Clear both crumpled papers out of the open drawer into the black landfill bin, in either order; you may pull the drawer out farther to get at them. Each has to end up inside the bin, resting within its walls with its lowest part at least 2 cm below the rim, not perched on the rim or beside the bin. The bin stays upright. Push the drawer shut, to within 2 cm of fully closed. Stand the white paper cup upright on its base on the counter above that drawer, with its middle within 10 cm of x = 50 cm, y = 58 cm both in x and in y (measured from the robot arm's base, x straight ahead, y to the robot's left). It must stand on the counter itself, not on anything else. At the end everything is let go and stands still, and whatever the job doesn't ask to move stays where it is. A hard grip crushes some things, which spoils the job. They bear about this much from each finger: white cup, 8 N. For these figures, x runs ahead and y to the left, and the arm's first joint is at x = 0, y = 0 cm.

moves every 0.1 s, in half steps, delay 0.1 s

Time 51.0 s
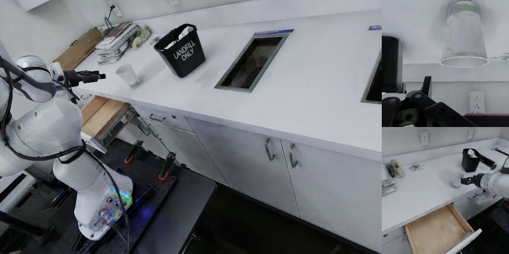C541 R347597486564552557433501574087e352482376

R527602544
R528594554
R535580564
R540570568
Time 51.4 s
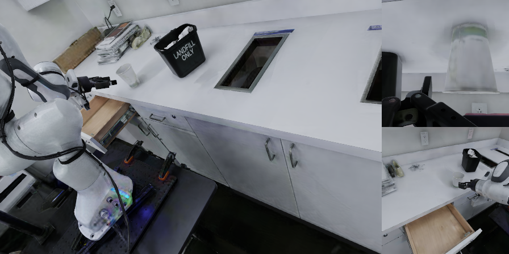C541 R353612490564552556433501574087e349487385

R540554565
R537542562
R533530558
R531524557
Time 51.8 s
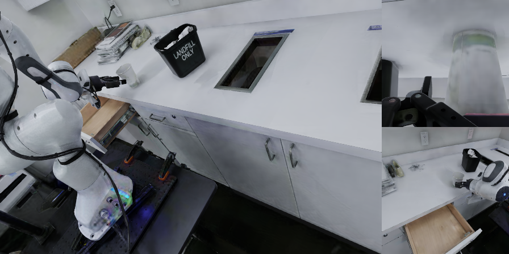C541 R360617496564553556434502575087e349491392

R526518548
R518516541
R509516531
R501516524
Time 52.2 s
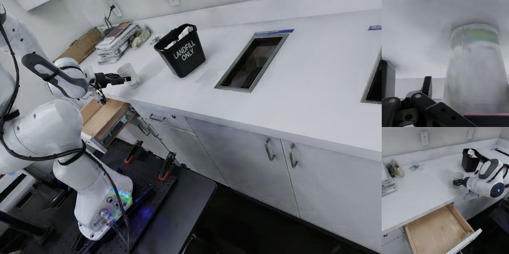C541 R363617500564553556434501575087e350492394

R497514520500500503490
R499514518500500503490
R499514518500500503493
R500512517
